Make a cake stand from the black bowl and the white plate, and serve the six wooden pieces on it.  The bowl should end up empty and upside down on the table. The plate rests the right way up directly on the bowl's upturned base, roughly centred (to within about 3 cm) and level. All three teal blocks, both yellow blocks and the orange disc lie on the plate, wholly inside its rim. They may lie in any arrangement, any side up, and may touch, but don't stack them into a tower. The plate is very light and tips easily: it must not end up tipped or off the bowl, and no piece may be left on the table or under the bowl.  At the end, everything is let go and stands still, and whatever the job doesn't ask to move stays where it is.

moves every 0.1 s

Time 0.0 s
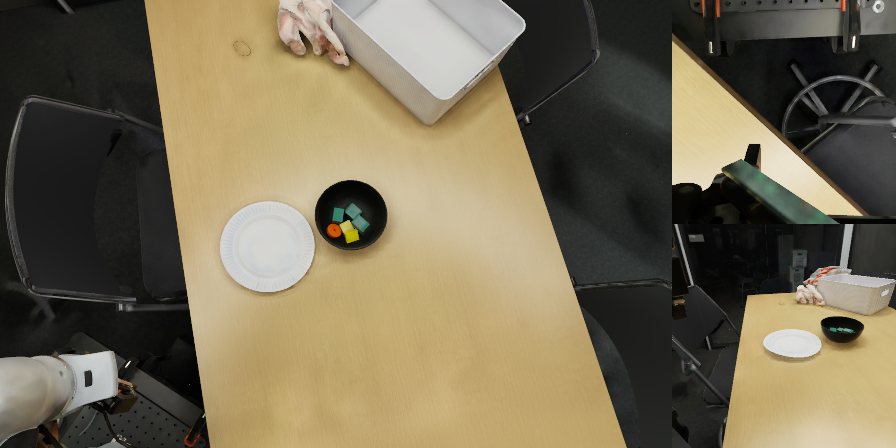C577 R401711229497600497417499555088e351631124

R512502509500500499470
R524504518501501499470
R526504518501501499472
R534505522500501499482
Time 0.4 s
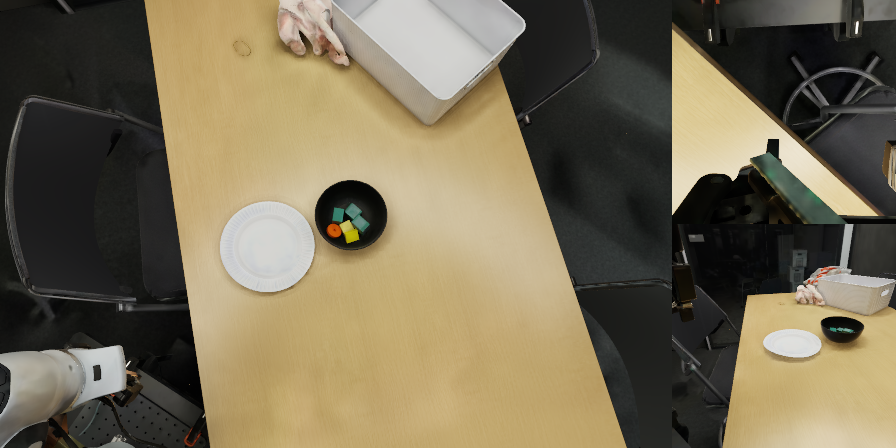C577 R405712232497600499417498556062e352629127

R540504526500500498491
R545503530
R537502524500500498500
R538503525
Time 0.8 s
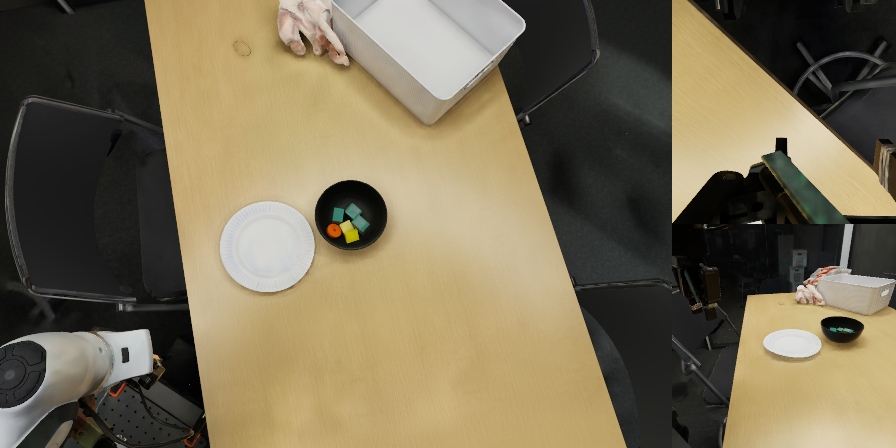C577 R414714239499600500418499558057e357623137

R540503527500500498500
R545503529
R538502524
R539503525500499498500
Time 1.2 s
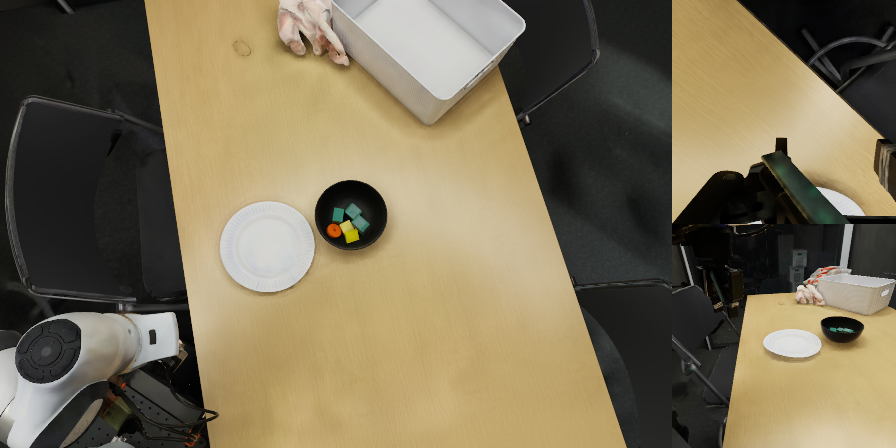C577 R423715246500600501419500559057e362619146

R541504527
R545504530501499497500
R537503524
R539503525500500498500
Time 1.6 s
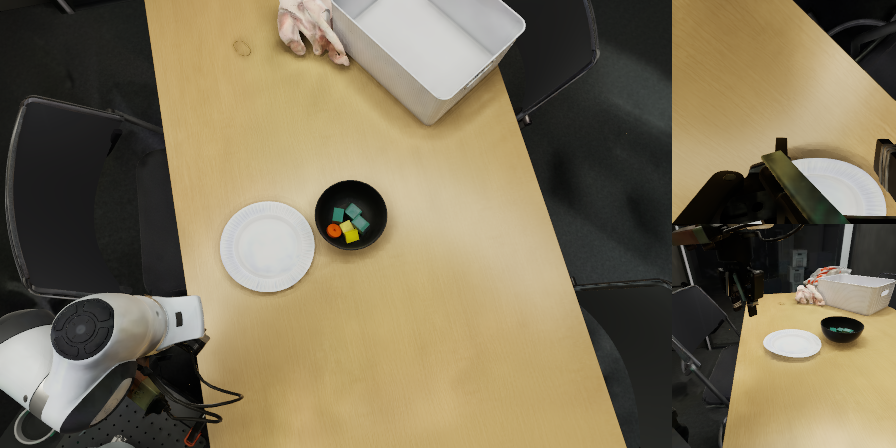C577 R433717253502600502420500559057e368616155

R541503526500500498500
R546503529501500497500
R538503524
R540504525
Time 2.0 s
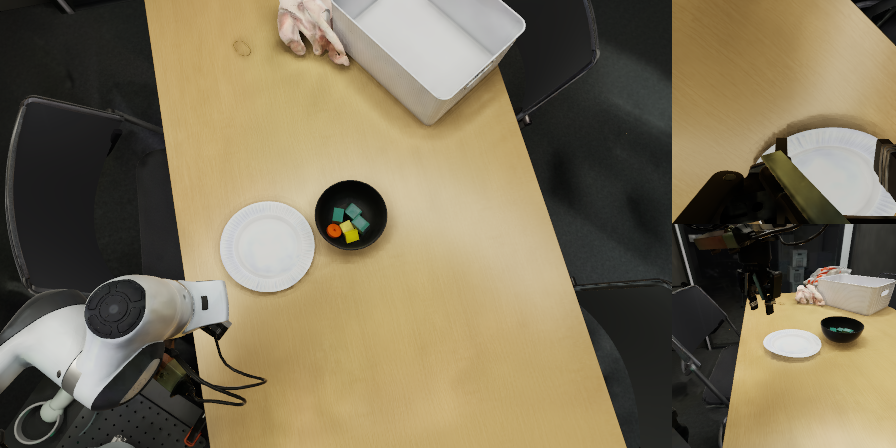C577 R442719260504600503421501561057e374615164

R541504527500499497500
R546504530501499497500
R538503524501499497500
R540504525
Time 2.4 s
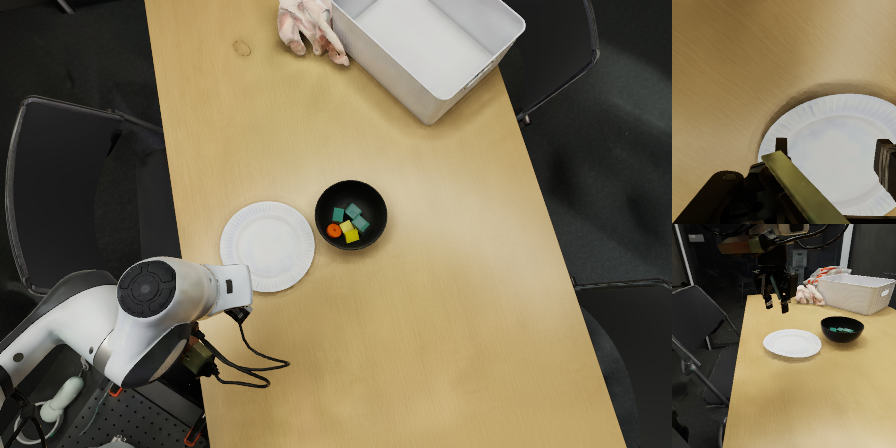C577 R452720267505600504421501562057e381616173

R542504526500499497500
R546504530501499497500
R539503524501499497500
R540504525500499497500
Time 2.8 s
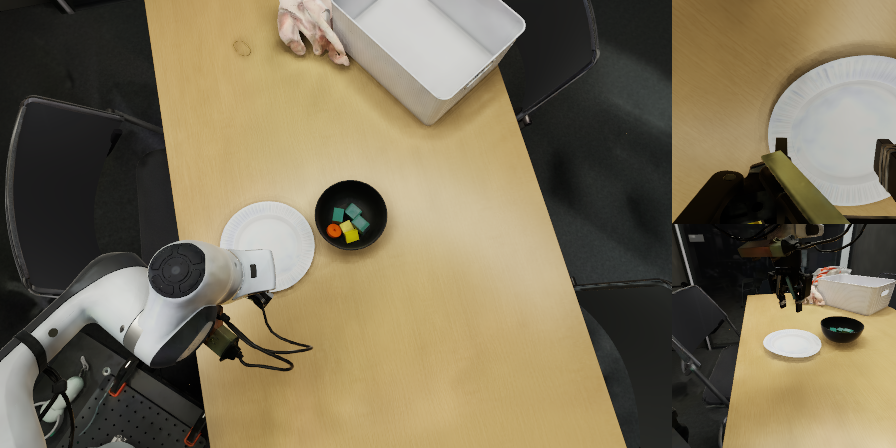C577 R461722273507600505422502562057e387618180

R542504527500499497500
R546504530501499497500
R539503525501499497500
R540504526501499497500
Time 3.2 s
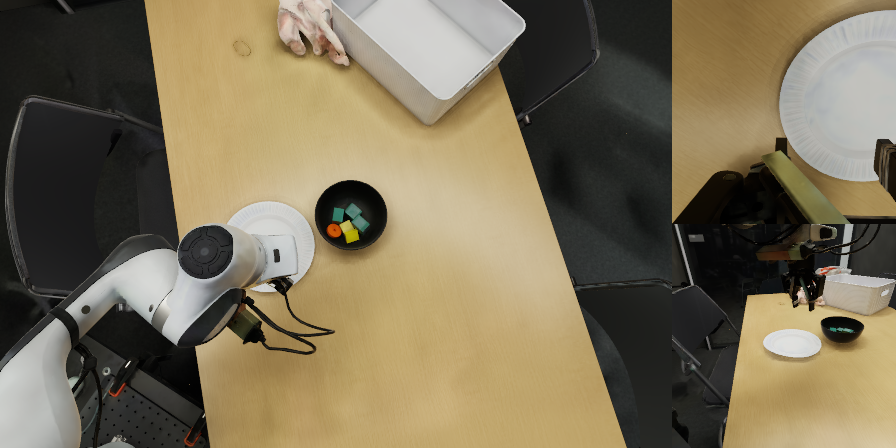C577 R471724280509599506422503563057e393621188

R541504528501499497500
R545504531501499497500
R538503525501499497500
R540504526
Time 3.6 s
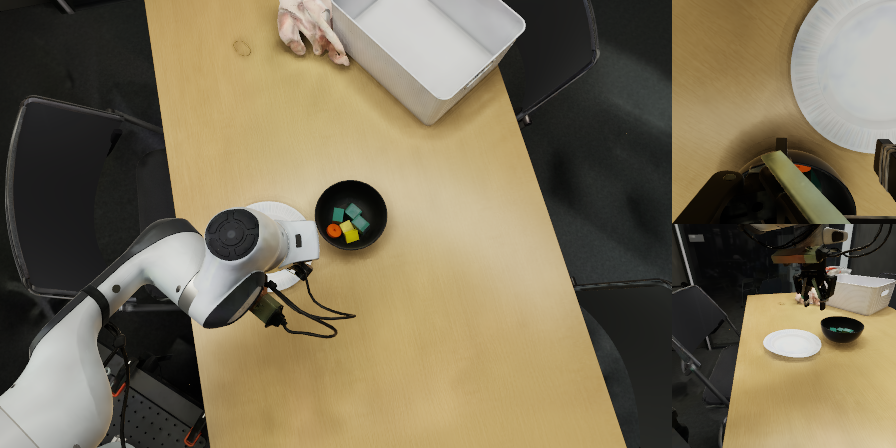C577 R480725287511599507423504564057e399625195

R542504527501499497500
R546503531501500497500
R538502525
R538504526
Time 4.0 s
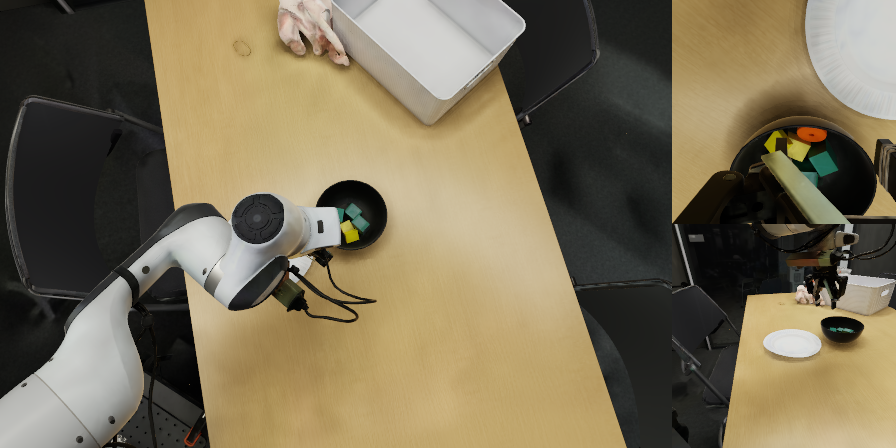C577 R490727294514599509424505565057e405630202

R539505527500499498500
R543505529500499498500
R535504524
R536506524500499499500
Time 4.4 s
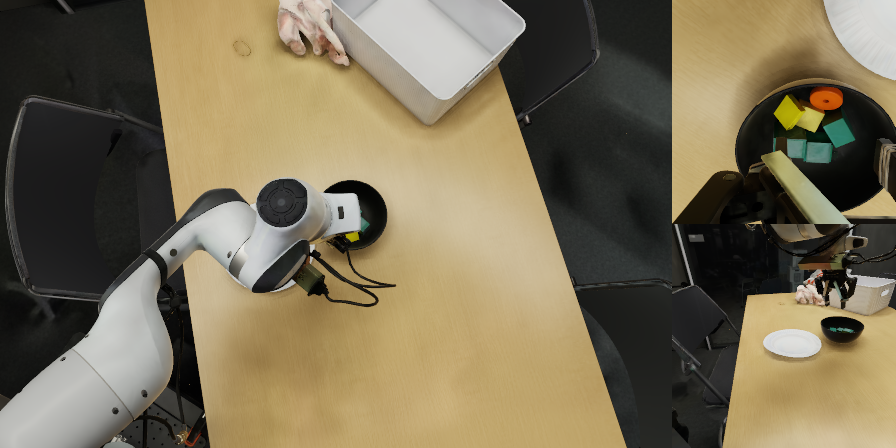C577 R500729301516598510425506565057e411637208

R536508524500500499500
R535508524
R533508522500500499500
R525505518
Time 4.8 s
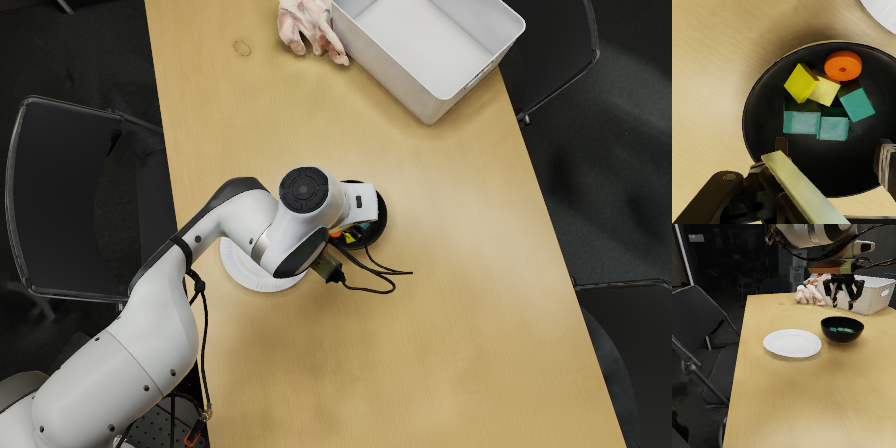C577 R508732307518598510425507566057e416645213

R521504515
R517502513
R516501511501499500500
R514501509
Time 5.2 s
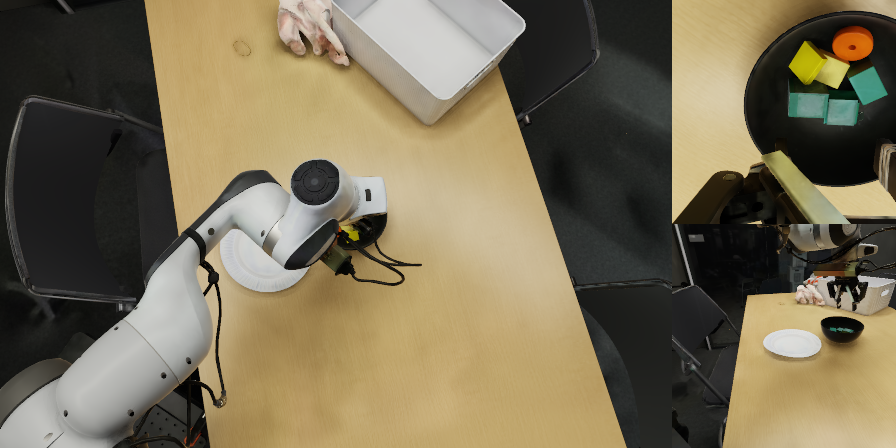C577 R512734310519598510426507567057e419651217

R513501508
R511501507
R510501508
R509501507
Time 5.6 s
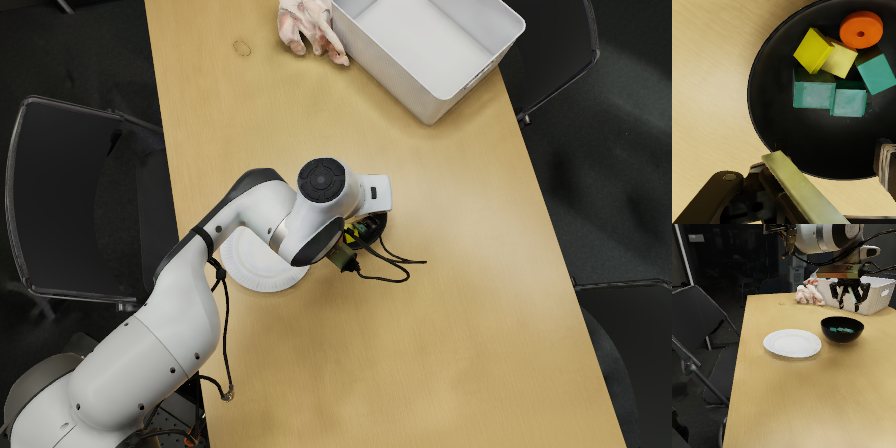C577 R515735312519598511426508567057e421654218

R507500506
R505499504
R503497503
R502497502
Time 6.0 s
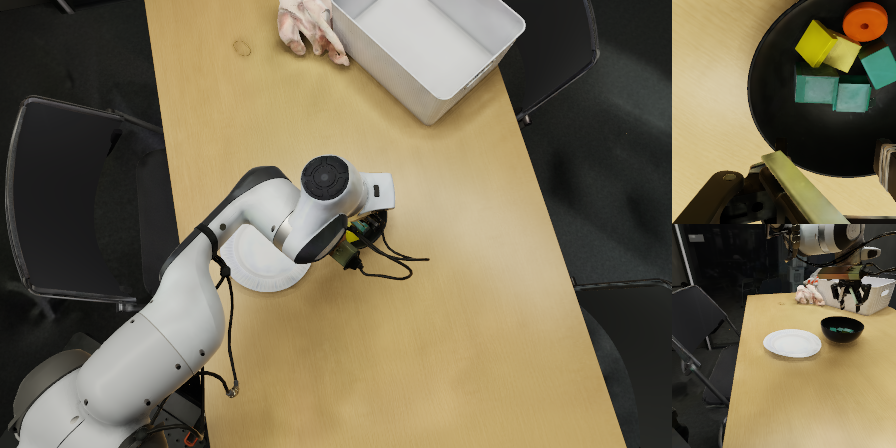C577 R516736313520597511426508567057e422656219

R501496501
R501496501
R501497500
R501498500
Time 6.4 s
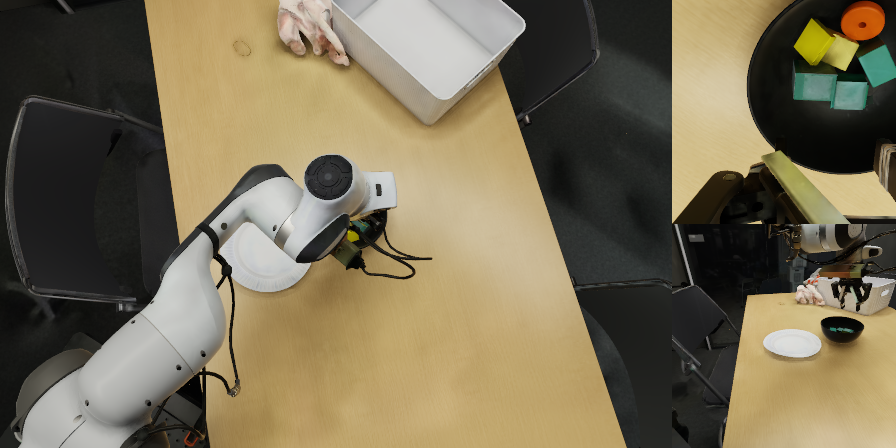C577 R517735313518598511425506566057e422657219

hold
hold
hold
hold
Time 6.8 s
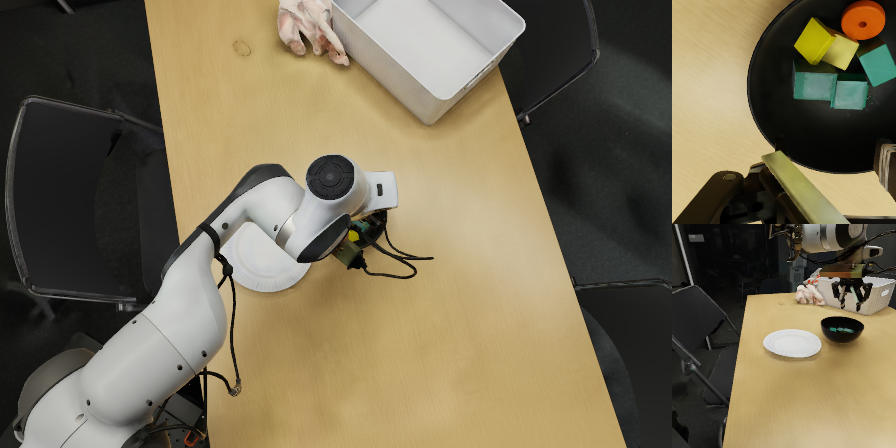C577 R517735313518598511425506566057e423657219

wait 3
R499510498500501499495
R499521496500502499495
R498530494
R498534494
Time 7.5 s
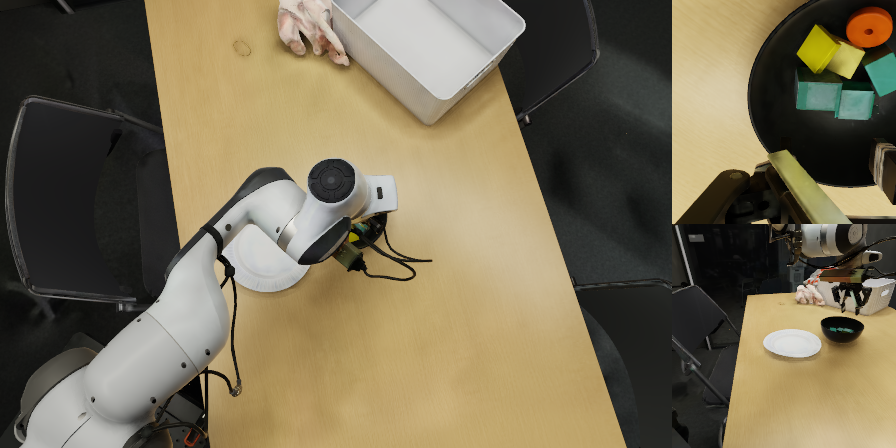C577 R517740312518598510425507566052e423658219

R497531495501503499500
R496525495501503499500
R496515497501503499500
R496511498501503499500
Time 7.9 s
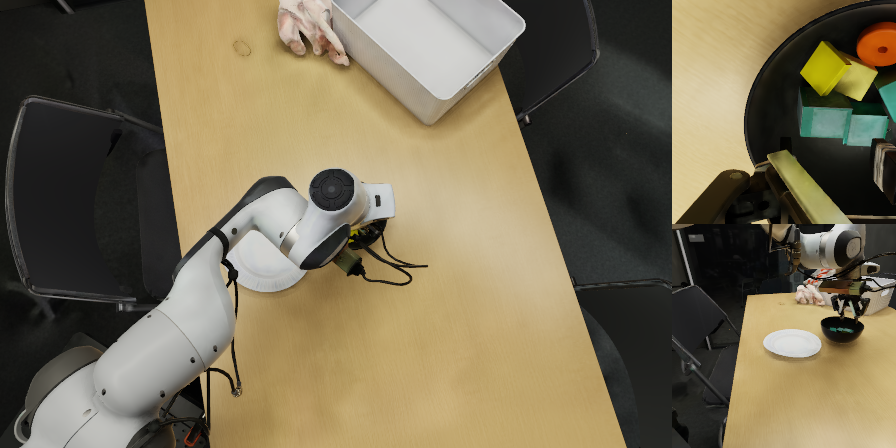C577 R517748310517598510425507566052e423659220

R497509498501503498500
R497510498502504498500
R497511498502504498500
R496512498501504499500
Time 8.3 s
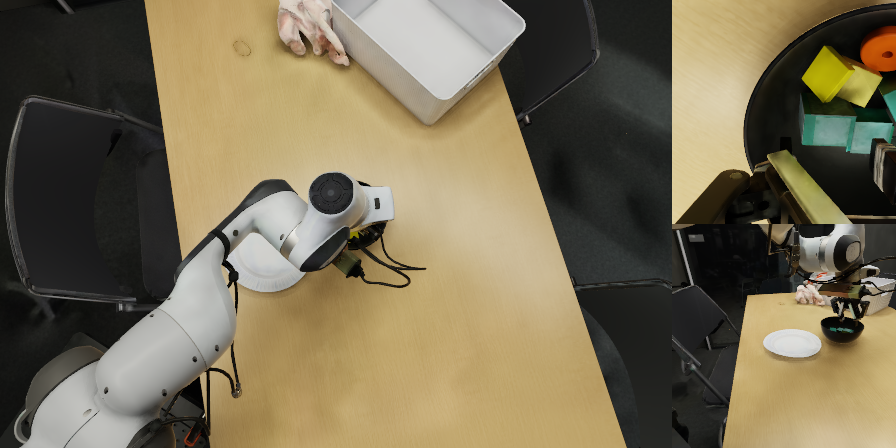C577 R517750310518598510425507566052e423659220

R495511498501503499500
R496508499501503499500
R497506500501503498500
R497504500501503498500
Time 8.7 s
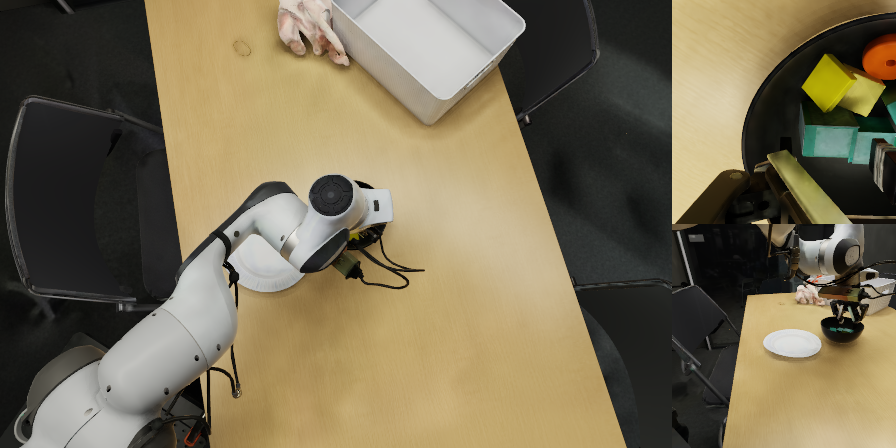C577 R516752309517598509426507566052e423660220

R497502500502503498500
R497502500502503498500
R497502500501503499500
R496501499
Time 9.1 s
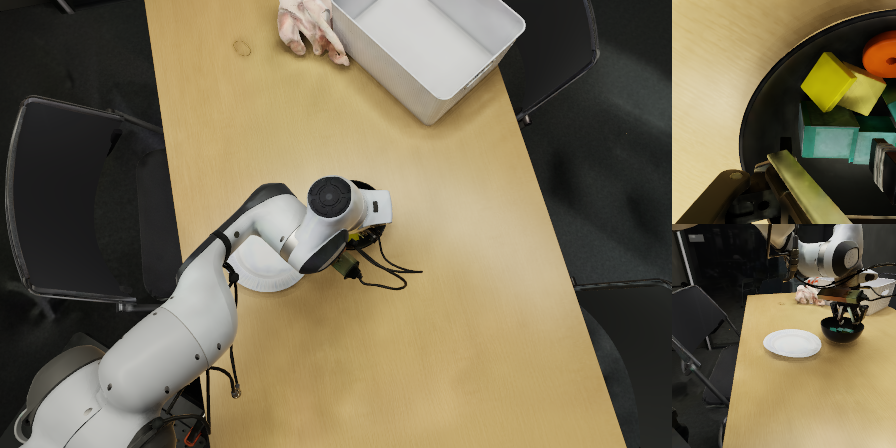C577 R516753310518598510427507568052e423660220

R496498499
R498497498
R498496497
R499496497
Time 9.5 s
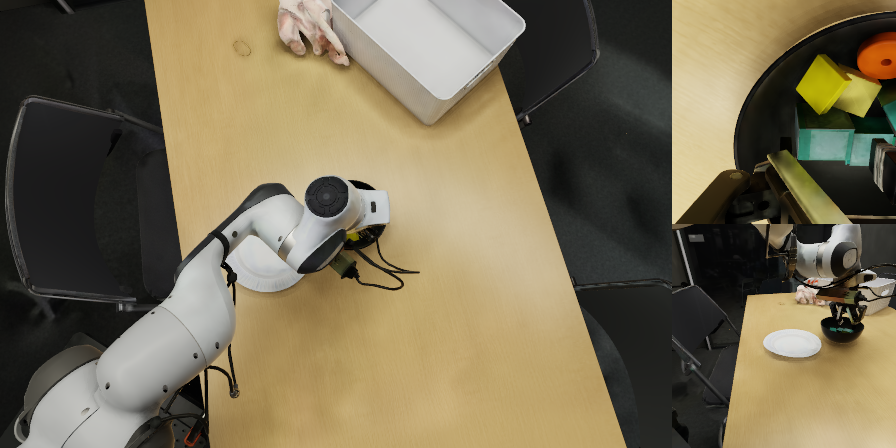C577 R516753310519598510428507569052e423659220

R499497497
hold
hold
hold
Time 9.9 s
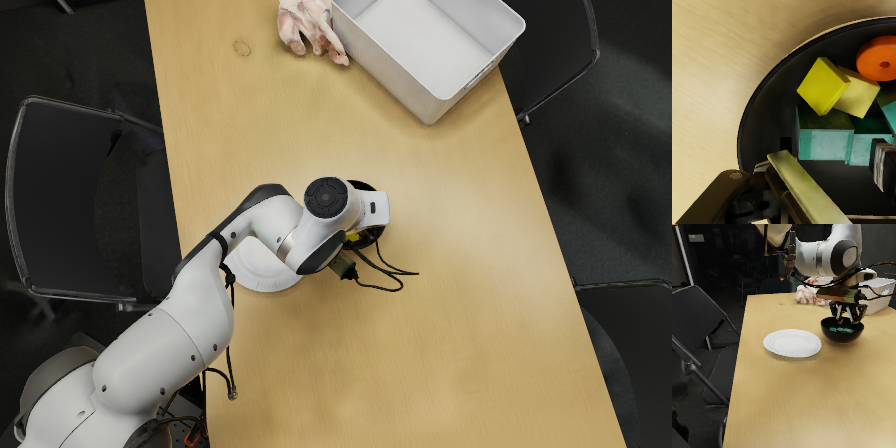C577 R515752309519598510428506569052e422658220

hold
hold
hold
hold
hold
